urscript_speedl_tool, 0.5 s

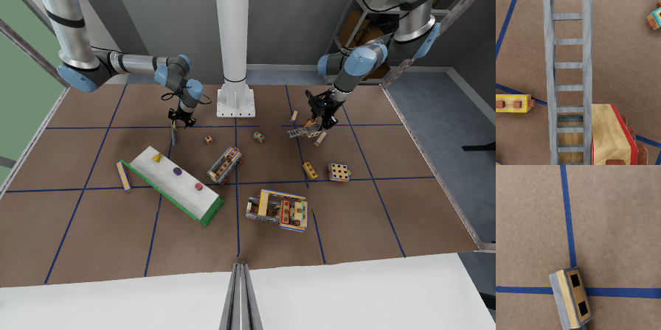R -378 740 598, -54 84 1, 84 54 -5, 66. L 366 579 493, 0 100 0, -40 0 92, 63. Camera 809, 4 91 42, 100 -5 0

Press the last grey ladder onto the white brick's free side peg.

speedl(in_tool([0.009, -0.018, 0.011, -0.38, -0.04, -0.20]), a=5) # right
rq_move(64) # right
speedl(in_tool([0.000, 0.000, 0.000, 0.00, 0.00, 0.00]), a=5) # left
rq_move(188) # left
